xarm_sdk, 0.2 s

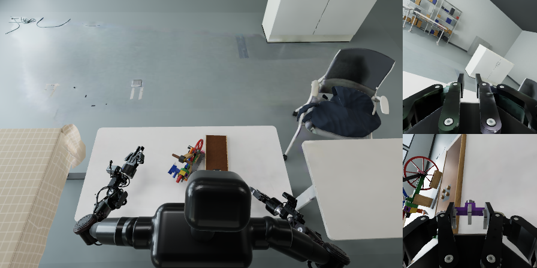R 278 -290 74, 72 53 -45, 4 -68 -73, 50. L 469 335 170, 95 -31 0, -27 -82 50, 21. Camera -134 13 1267, 54 -1 -84, 1 -100 2
right.set_servo_cartesian([278.0, -289.9, 74.0, -121.5, -30.6, -36.2])
right.set_gripper_position(480)
left.set_servo_cartesian([469.3, 334.9, 170.2, 89.5, -59.8, 72.5])
left.set_gripper_position(199)

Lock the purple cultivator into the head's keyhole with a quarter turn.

right.set_servo_cartesian([281.9, -273.7, 73.0, -118.6, -22.5, -40.1])
right.set_gripper_position(66)
left.set_servo_cartesian([469.4, 335.1, 170.4, 89.6, -59.8, 72.4])
left.set_gripper_position(200)
